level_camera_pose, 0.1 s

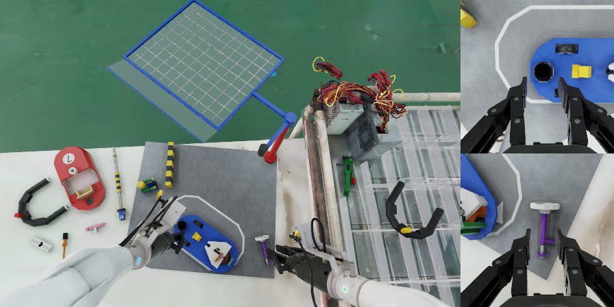R 158 845 14, -42 86 28, 89 33 31, 29. L -125 836 75, 20 94 28, 82 0 -57, 37. Camera 918, 4 94 34, 100 -4 0
R540711254458586528589533531029 L469709269520594528582500443037

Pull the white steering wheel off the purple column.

R539714253459587528590533529030 L469709269520594528582500443038
